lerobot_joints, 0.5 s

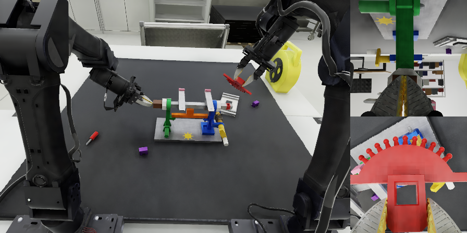R joints 4 115 114 -89 -25 32, 377 -173 228, -1 41 -91, -48 -80 -36, 28. L joints 2 114 77 -52 55 -91, 361 127 132, 1 -82 -57, 100 1 0, 0. Camera -155 38 522, 76 -1 -65, 2 -100 4
{"right_j1.pos": 4.1, "right_j2.pos": 114.9, "right_j3.pos": 114.0, "right_j4.pos": -88.6, "right_j5.pos": -24.7, "right_j6.pos": 32.0, "right_grip.pos": 31, "left_j1.pos": 2.4, "left_j2.pos": 113.7, "left_j3.pos": 76.9, "left_j4.pos": -52.3, "left_j5.pos": 54.8, "left_j6.pos": -91.3, "left_grip.pos": 0}

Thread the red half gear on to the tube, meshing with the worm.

{"right_j1.pos": -5.6, "right_j2.pos": 120.2, "right_j3.pos": 113.3, "right_j4.pos": -90.6, "right_j5.pos": -34.5, "right_j6.pos": 42.9, "right_grip.pos": 0, "left_j1.pos": 2.4, "left_j2.pos": 113.7, "left_j3.pos": 76.9, "left_j4.pos": -52.3, "left_j5.pos": 54.8, "left_j6.pos": -91.3, "left_grip.pos": 0}
